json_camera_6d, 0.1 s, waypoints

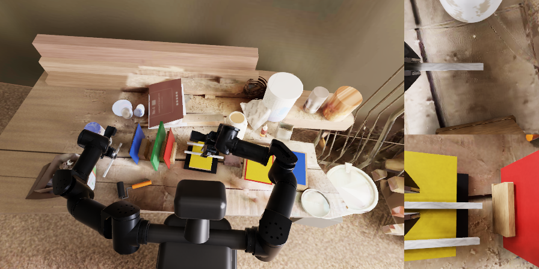R 9 101 1290, -36 41 84, 15 -86 49, 25. L -512 128 1356, 3 37 93, 96 26 -13, 10. Camera 1292, 1 -49 -87
{"right": {"position": [0.009, 0.101, 1.290], "rotation": [-0.922, -0.304, -0.241, 0.154, -0.858, 0.490], "gripper": 0.025}, "left": {"position": [-0.512, 0.128, 1.356], "rotation": [0.286, -0.894, 0.346, 0.958, 0.256, -0.132], "gripper": 0.010}}

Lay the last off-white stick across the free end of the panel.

{"right": {"position": [0.079, 0.095, 1.238], "rotation": [-0.802, -0.408, -0.435, 0.143, -0.840, 0.524], "gripper": 0.026}, "left": {"position": [-0.480, 0.085, 1.278], "rotation": [0.402, -0.883, 0.242, 0.915, 0.374, -0.152], "gripper": 0.000}}
